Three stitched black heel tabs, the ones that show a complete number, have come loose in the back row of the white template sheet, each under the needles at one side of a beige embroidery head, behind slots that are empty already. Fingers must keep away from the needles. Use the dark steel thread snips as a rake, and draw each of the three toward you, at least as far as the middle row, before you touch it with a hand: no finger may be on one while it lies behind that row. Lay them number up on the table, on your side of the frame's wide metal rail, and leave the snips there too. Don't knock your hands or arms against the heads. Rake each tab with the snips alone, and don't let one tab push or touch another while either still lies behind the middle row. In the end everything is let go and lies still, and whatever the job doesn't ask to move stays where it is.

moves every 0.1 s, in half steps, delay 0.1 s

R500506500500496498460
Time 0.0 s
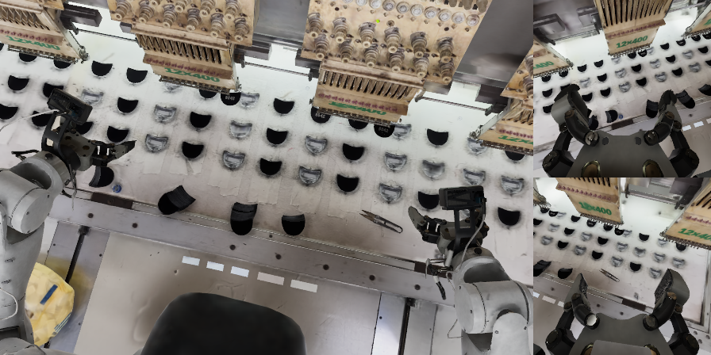C574 R586740305494559581600498508121e596739185 L421734344538557573588501453120e374744237

R498512499498492499460
R497528497493486498460
R497538497491478496460
R497550495488472495460
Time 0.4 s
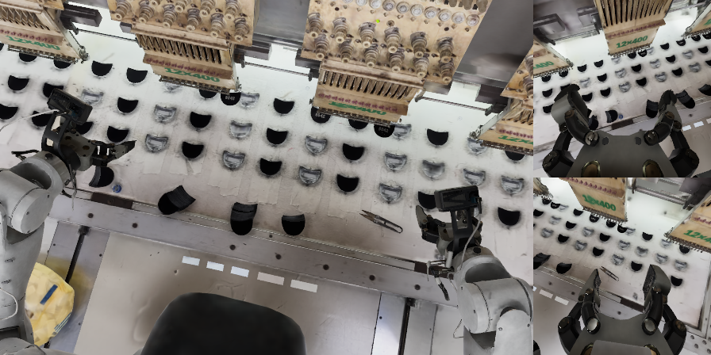C574 R585743305488561579598496517071e596738185 L421734344538557573588501453120e374744237

R497556495488468493475
R495560495488468493490
R495558495488468493500
R495558495488466493500
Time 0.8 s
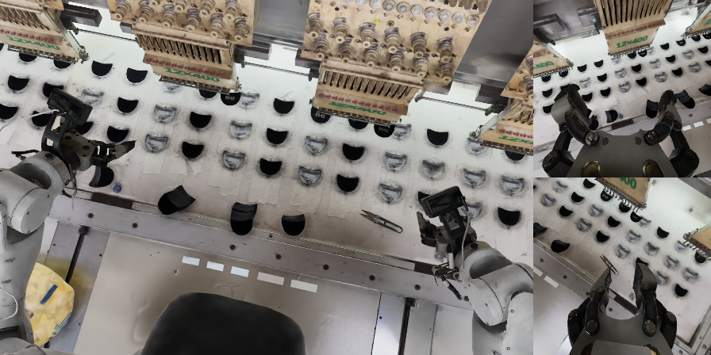C574 R583755304474568569591494541039e599735186 L421734344538557573588501453120e374744237

R497556497488466493500
R497556497488466493500
R495554497488468493500
R495554497488468493500
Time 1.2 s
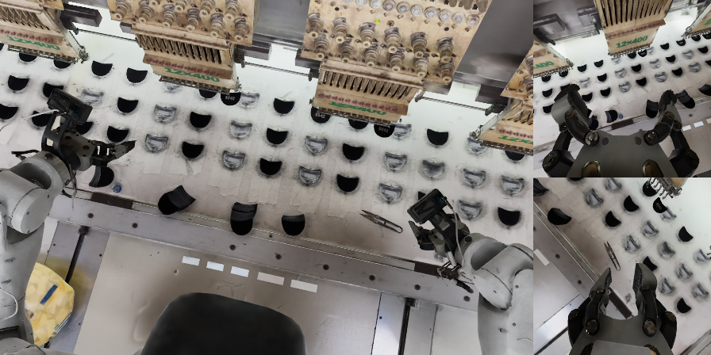C574 R581767302462575554577494563038e601732191 L421734344538557573588501453120e374744237

R494552500488466493500e505494544
R497530503493482498500e507488527
R499524502495484497500
R500530498495478495500
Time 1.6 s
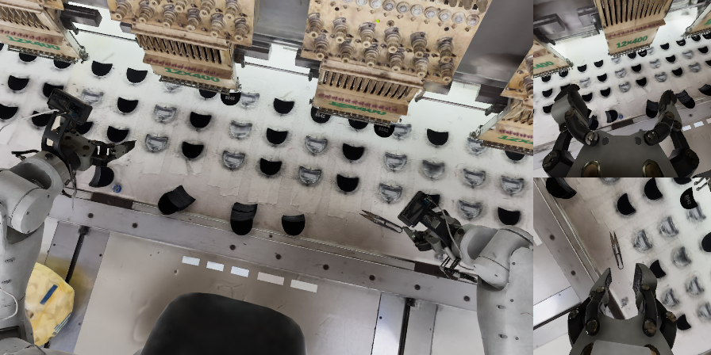C574 R580776301456580540563496578038e602731198 L421734344538557573588501453120e374744237

R496534499493480496500
R499518502495490497500
R506514499497492495500
R502516500497490497500
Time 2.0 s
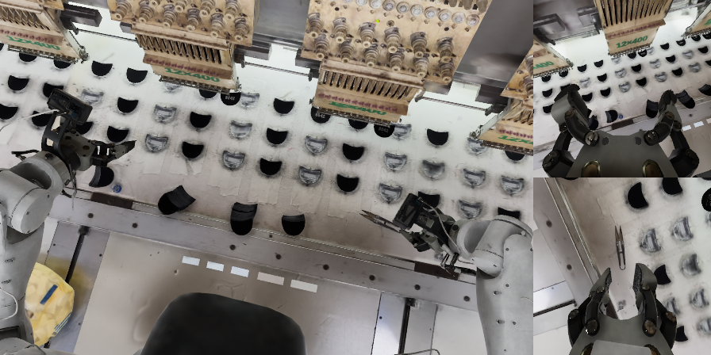C574 R579781301453582532553498585038e604727203 L421734344538557573588501453120e374744237

R505518497495490495500
R508512498497492495500
R506510499499492496500
R506506499499494496500
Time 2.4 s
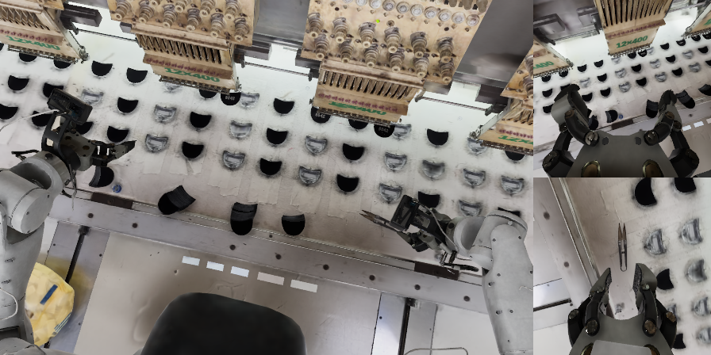C574 R578785300452584527547499588038e608717206 L421734344538557573588501453120e374744237

R506508500497494497500
R502508501498494499500
R506506500497496497500
hold
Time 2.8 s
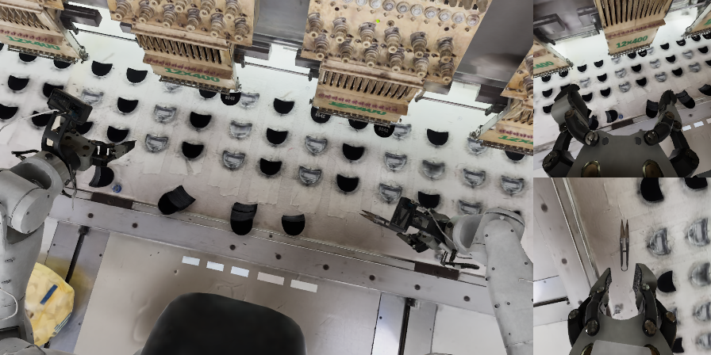C574 R579787300452585523544500590038e609711210 L421734344538557573588501453120e374744237

hold
hold
hold
R497516505
R495532505502502500500
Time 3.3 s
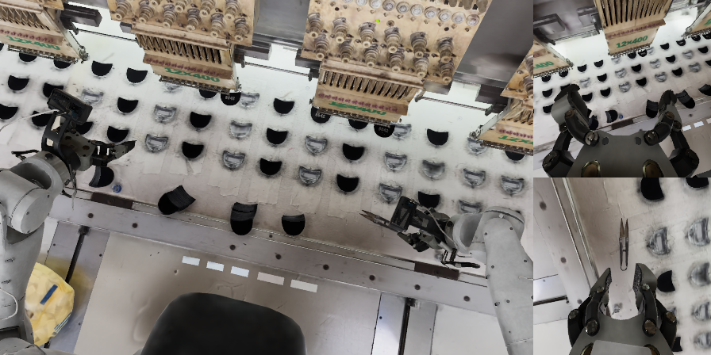C574 R579787300453585523543500590038e609710211 L421734344538557573588501453120e374744237

R494540501
R494538500
R494530501
R496524501
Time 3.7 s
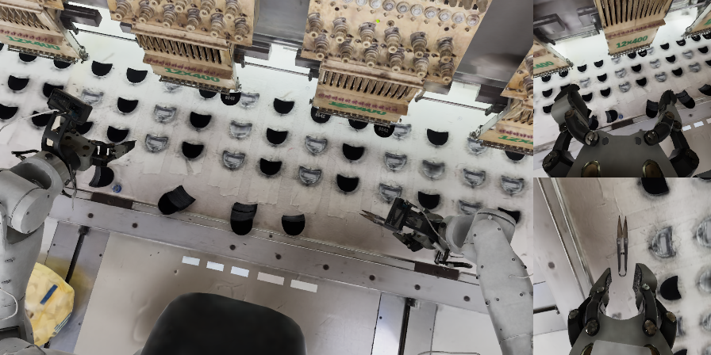C574 R578793301453585524544499590038e608712212 L421734344538557573588501453120e374744237

R500516500e499492511
R502510500e501488510
R504504499500500498462
R502502500500500500462
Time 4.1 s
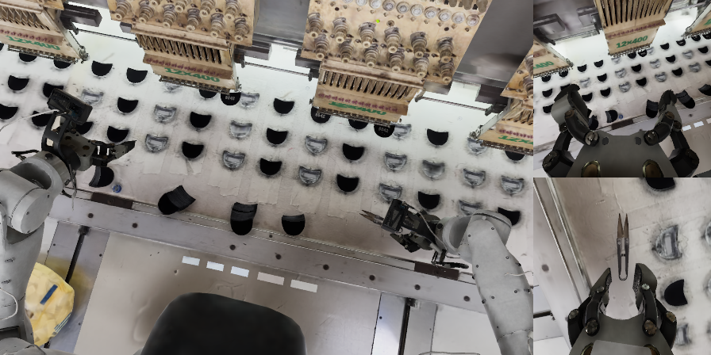C574 R578796301453585524544499590032e608712214 L421734344538557573588501453120e374744237

R500502500498500500475
R502502500500500500488
R500502500500500500488
R501502498500500500488
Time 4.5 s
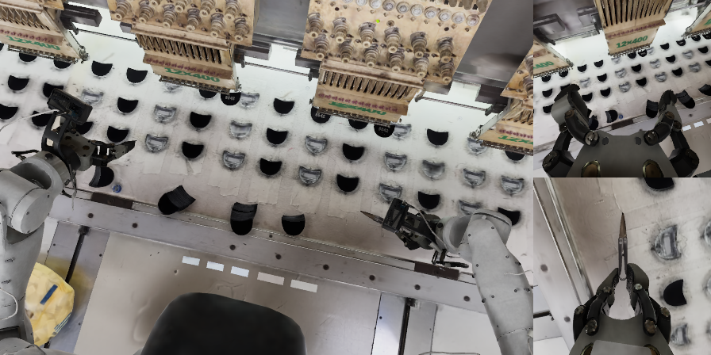C574 R578796302452585524544499590013e608712214 L421734344538557573588501453120e374744237

R501494498
R501486498
R500464500
R500448502
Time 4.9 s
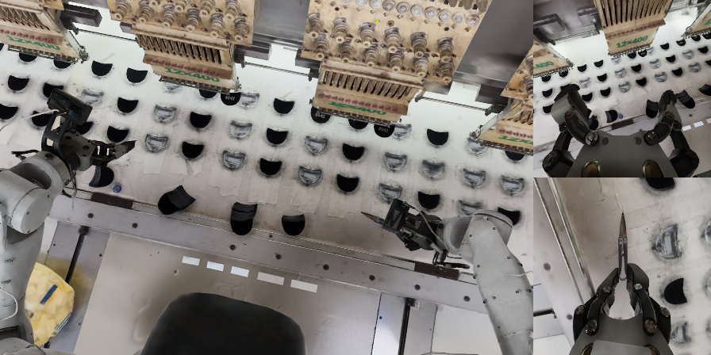C574 R578795301453585523544500590013e608711213 L421734344538557573588501453120e374744237

R501462506
R501484506
R499496502
hold
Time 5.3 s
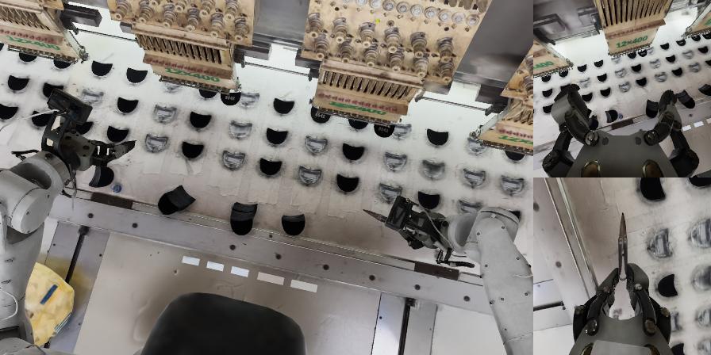C574 R578789301453585524544499590013e608709212 L421734344538557573588501453120e374744237

R500496502
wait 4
R501498506501498498490
R503498512505496495490
R505494526513492488490
R507492535518488483490
R505490544522484480490
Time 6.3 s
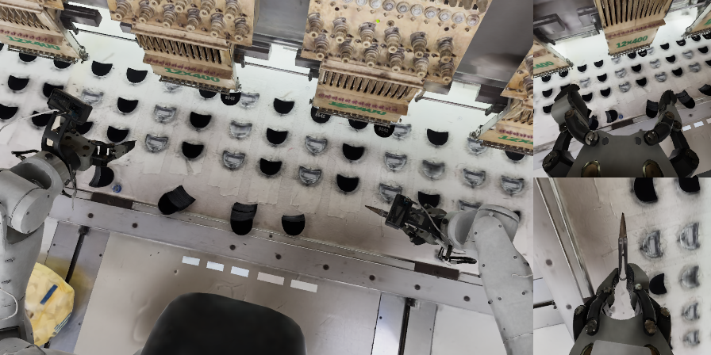C574 R580788305457586528540491591013e608709213 L421734344538557573588501453120e374744237

R507490552526484479490
R508488554527484478490
R507490550525482477490e498490517
R507492550525482477490e497488519
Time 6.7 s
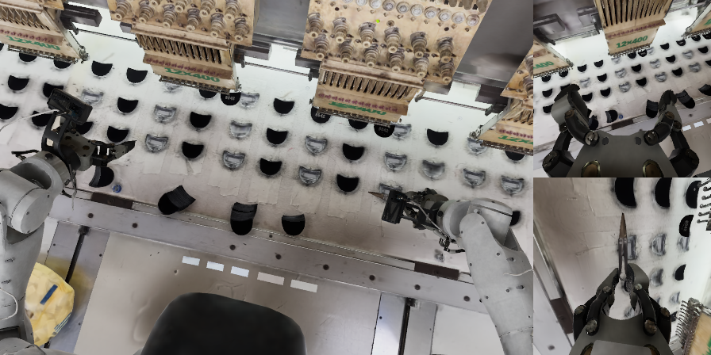C574 R582786314466586538528470591013e608710214 L421734344538557573588501453120e374744237

R509488551525482477490
R509490551525482477490
R510492555527482477490
R511496557525484477490
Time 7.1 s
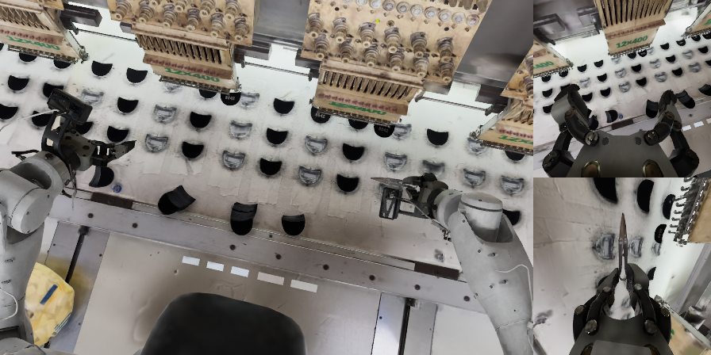C574 R585783327476582552507448585013e607708218 L421734344538557573588501453120e374744237

R513500559525484477490
R512500561525482477490
R514504561525484475490
R513504557523486478490
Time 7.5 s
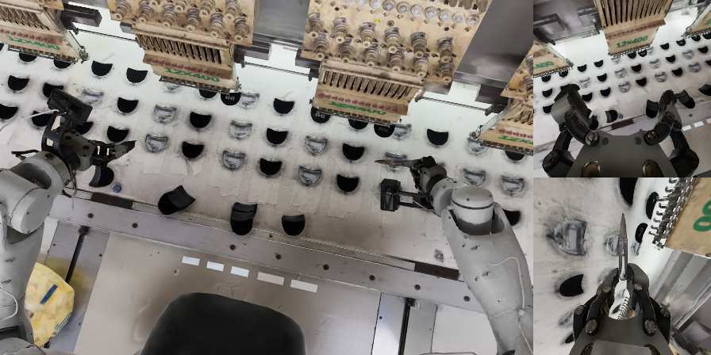C574 R588782340482574565487433573013e605710223 L421734344538557573588501453120e374744237

R508506546518486483490
R507508535515490486490
R505508519506496492490
R502508514504496493490
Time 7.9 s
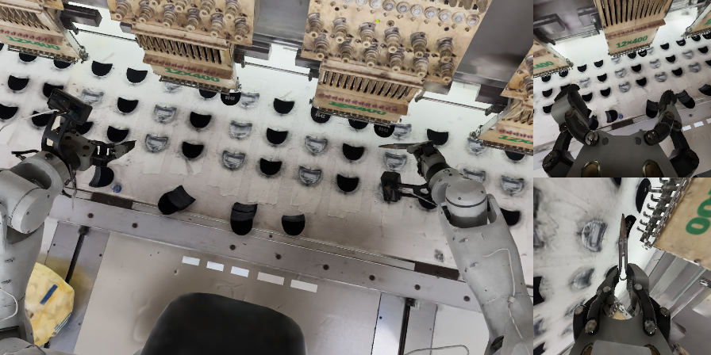C574 R590781349485566573473426562013e603711228 L421734344538557573588501453120e374744237

R503504518508494492490
R503504518508494492490
R503508514504494493490
R501506512505496495490
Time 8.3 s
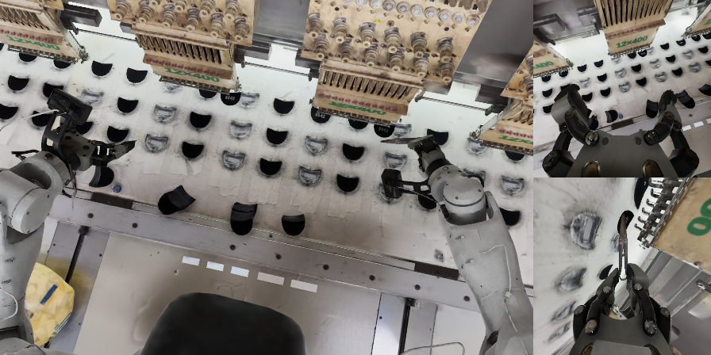C574 R591781353486563576467424556013e601712230 L421734344538557573588501453120e374744237

R501504510503498497490
R501506510503496495490
R501506510505496495490
R500506508503498495490
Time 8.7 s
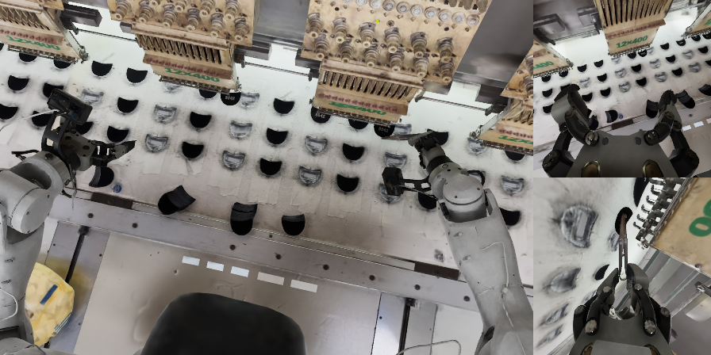C574 R592781355486561578464424554013e600712232 L421734344538557573588501453120e374744237

R499506504
R498504500
R498504500
R498504500
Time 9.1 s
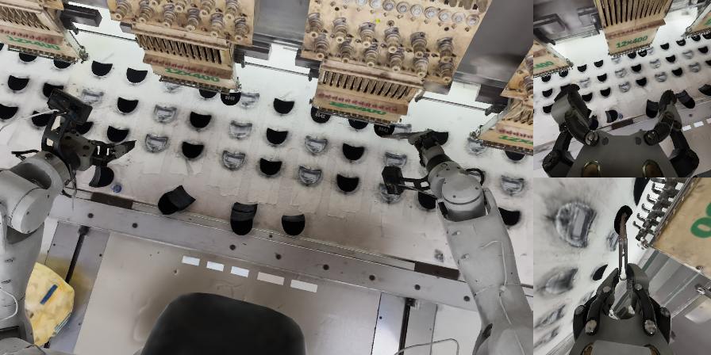C574 R592781356486561578462424552013e600713233 L421734344538557573588501453120e374744237

R498504499
R498504499
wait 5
R502504508
R502506514
R506510531
R510510545
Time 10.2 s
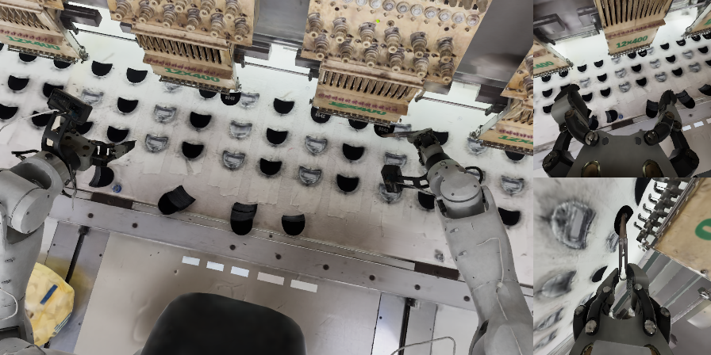C574 R592783358486561578462424552013e598713235 L421734344538557573588501453120e374744237

R513506552
R516502554
R512500540
R511500526
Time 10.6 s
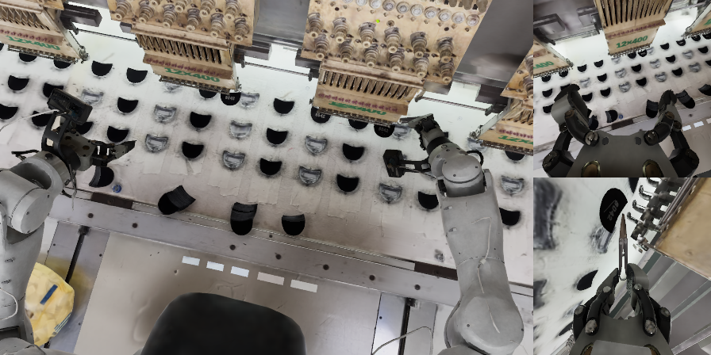C574 R593784367486561578462424552013e590715244 L421734344538557573588501453120e374744237

R507506511
R503508503
R501510498
R501510498
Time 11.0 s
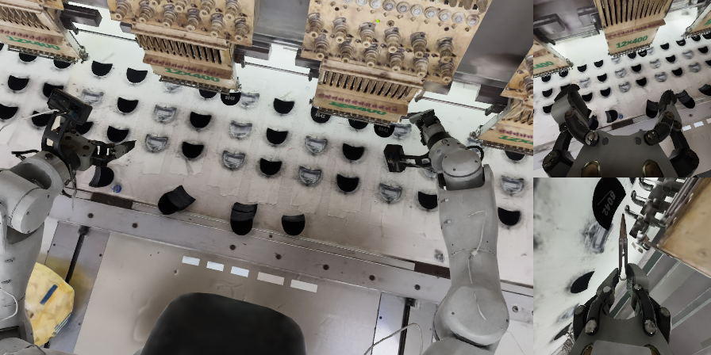C574 R594785370486561578462424552013e585717248 L421734344538557573588501453120e374744237

R503510495
R502510491
R500508485
R499508482
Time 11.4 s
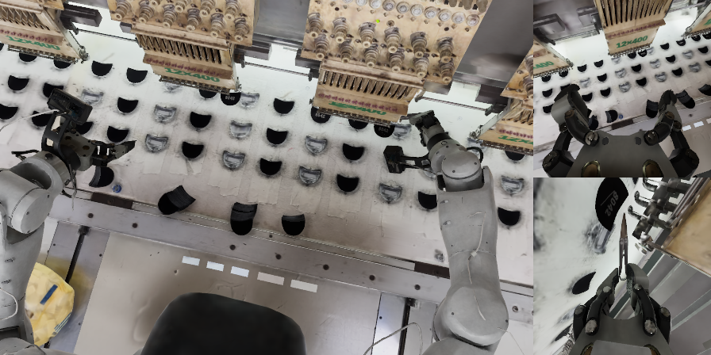C574 R595785370487560579462424552013e586717248 L421734344538557573588501453120e374744237

R497506480
R496504476
R496504476
R496504478
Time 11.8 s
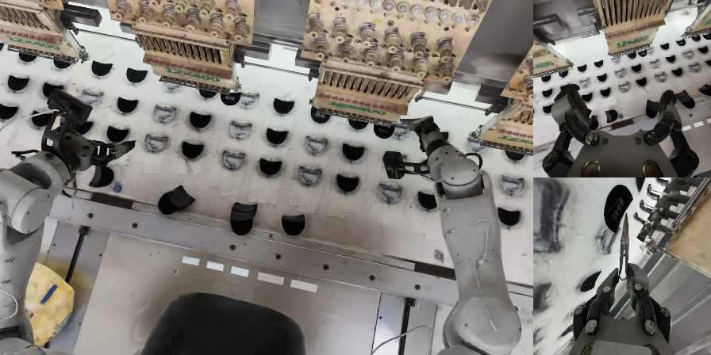C574 R594786366487560579462424552013e590717244 L421734344538557573588501453120e374744237

R497502482
R499502488
R501502489
R501502487498498500490
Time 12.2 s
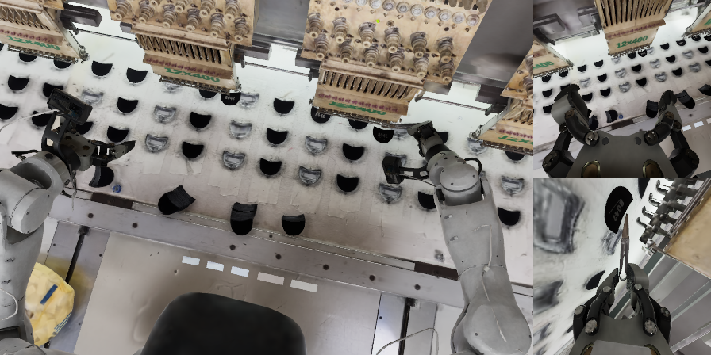C574 R593786364486560579462424552013e593716241 L421734344538557573588501453120e374744237

R500502485
R501502487
R502502491
R501502496
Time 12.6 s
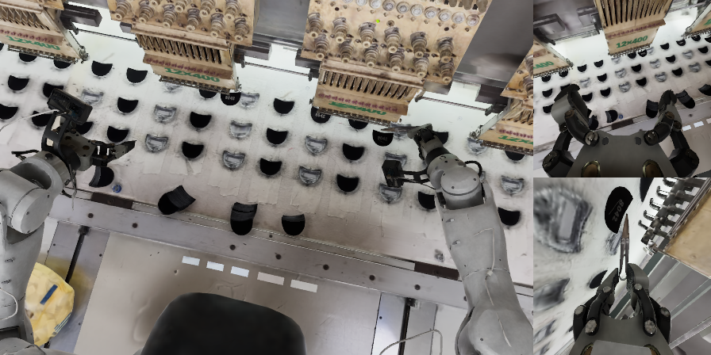C574 R593786362485561578462424552013e594715239 L421734344538557573588501453120e374744237

R501502498
R503502497
R501502498
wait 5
R500502485500500498490
R499502471499500496490
R499502480
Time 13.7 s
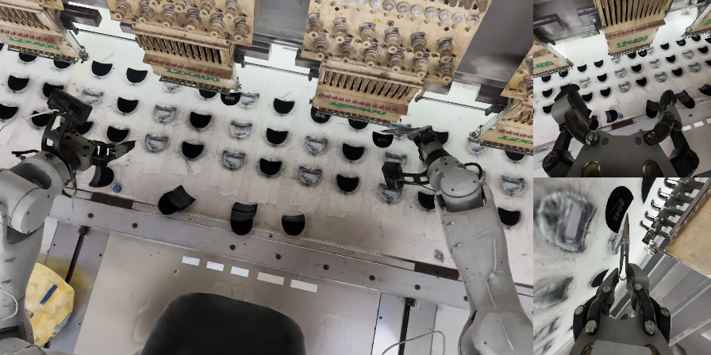C574 R593786360486561578461424552013e596715238 L421734344538557573588501453120e374744237

R497500482
R496500478
R496502478
R497502488
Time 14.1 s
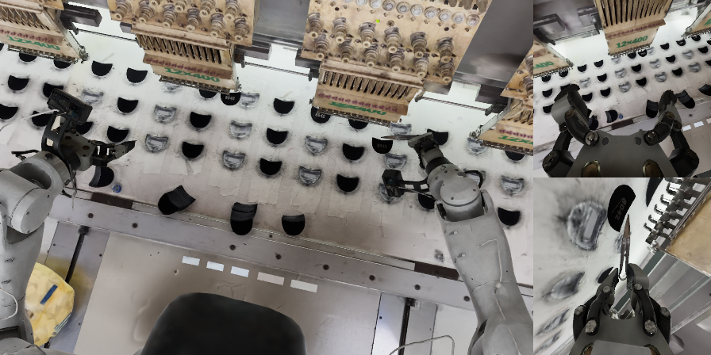C574 R593786355487561578460425552013e599714234 L421734344538557573588501453120e374744237

R498502490
R497502488
R497502486
R497502486498498499490
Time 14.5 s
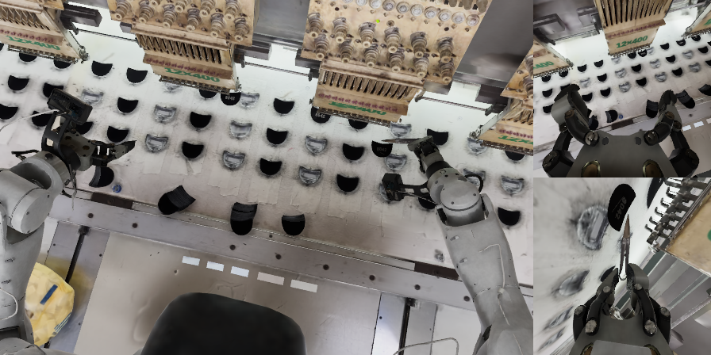C574 R593786353487561578460425552013e600714231 L421734344538557573588501453120e374744237

R497504486
R498502490
R499504494
R500504498
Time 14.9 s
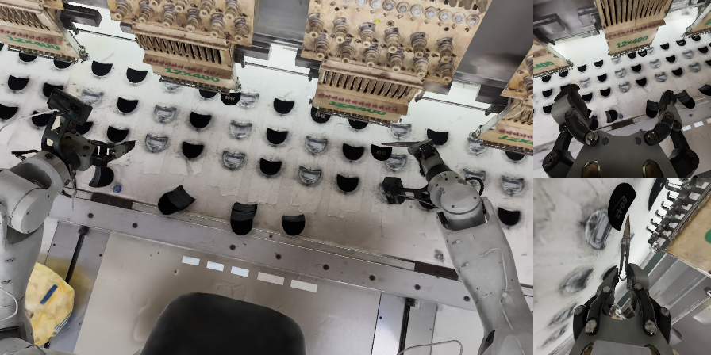C574 R593786351486562577459425553013e601713230 L421734344538557573588501453120e374744237

R498504499
R498504499
R498504499
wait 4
R495502487
R490502476500498498490
R488502470
R488502470
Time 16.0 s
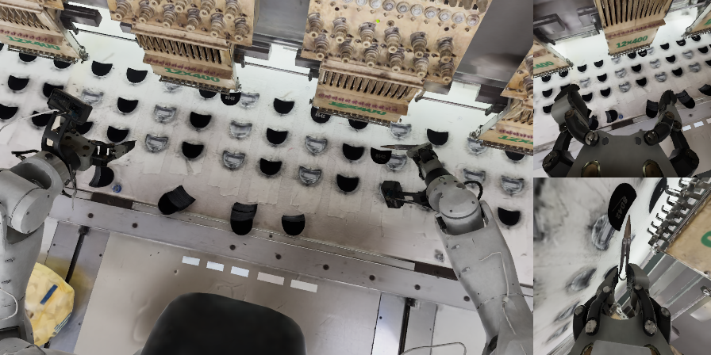C574 R592786349487562577458426552013e602712227 L421734344538557573588501453120e374744237

R490502468
R492502467498500499490
R494502469
R494502469
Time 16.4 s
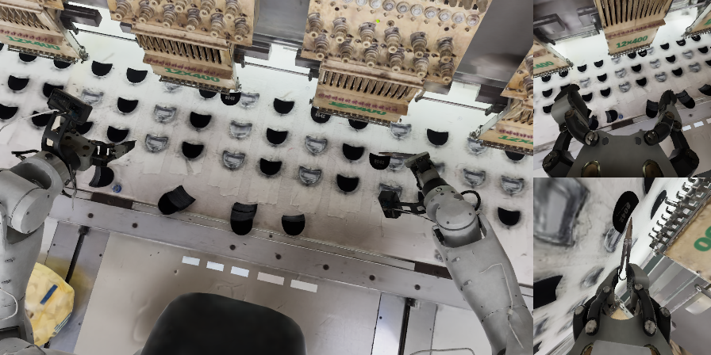C574 R590786343487562577458426553014e605711222 L421734344538557573588501453120e374744237

R496502468
R499502471
R501502479
R501498489
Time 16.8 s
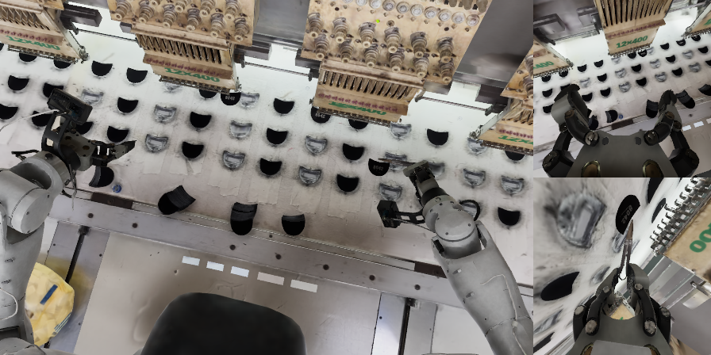C574 R589786337487563577457426553014e607710218 L421734344538557573588501453120e374744237

R501492498
R503482505
R505472511
R505474511
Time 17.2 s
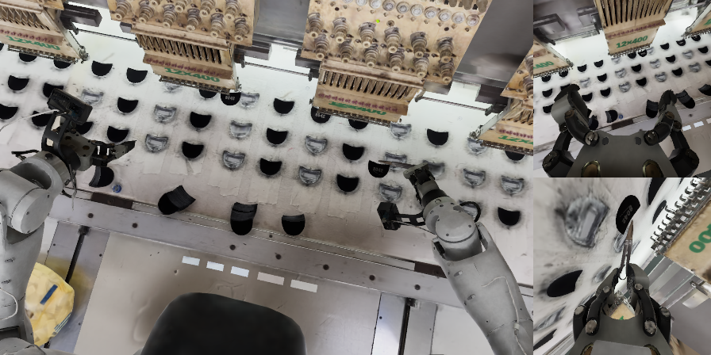C574 R589786336487564576457428554014e607710217 L421734344538557573588501453120e374744237

R505478511
R502482510
R502482510
R502482510
R505482511
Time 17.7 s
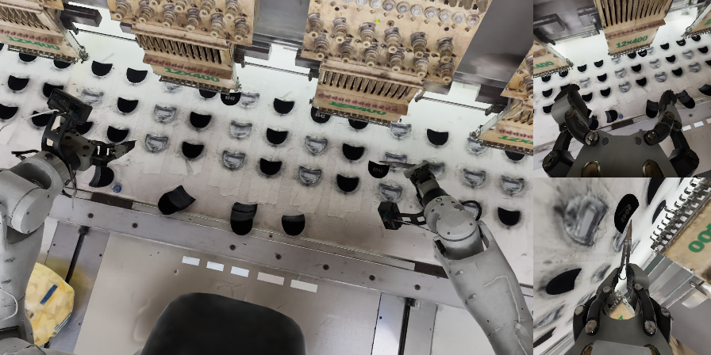C574 R589785337487564575457428554013e607710217 L421734344538557573588501453120e374744237

R504486507
R501492504
R500496502
R499496502
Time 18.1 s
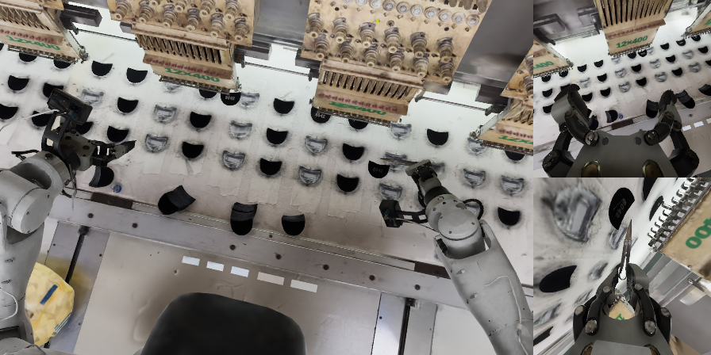C574 R590783337487563576457427553013e607709217 L421734344538557573588501453120e374744237

hold
hold
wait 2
R494498501499502502490
R490494501500506506490
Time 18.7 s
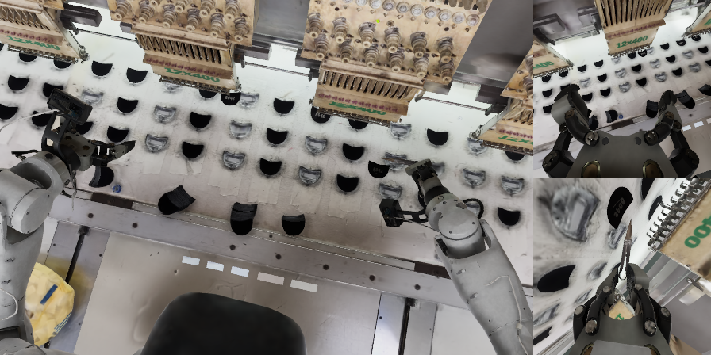C574 R590783338487563576458427554013e607709217 L421734344538557573588501453120e374744237

R474486505500514515490 Le478480493
R464484503499522519490 Le471474493
R455484503498524523490 L498504499
R451482502498526525490
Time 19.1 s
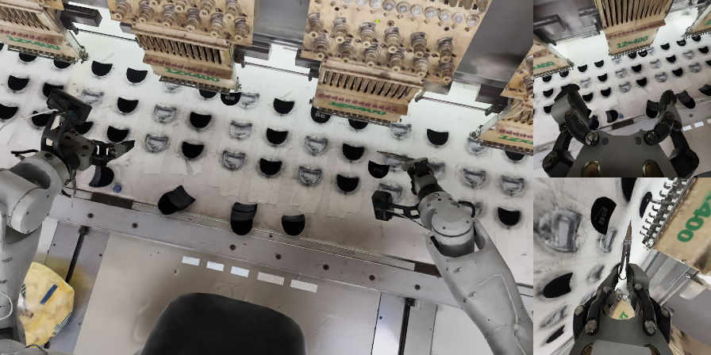C574 R585779339490562578474423558013e607710218 L421733344538557573588501453120e371741237

R453484502498526525490
R451488502498526525490 Le476476494
R454496499498526525490 Le473474492
R456502497498526525490
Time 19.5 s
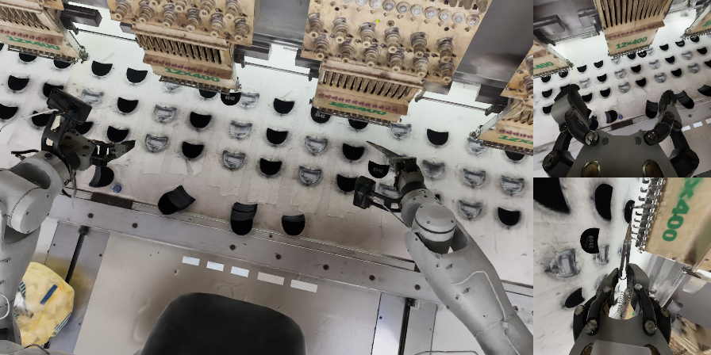C574 R577776339495562579501421562013e606712219 L421733344538556573588500453120e369740236

R459510494496526526490
R459512494496526526490
R461512493498526525490
R459512494498526525490 Le483482496
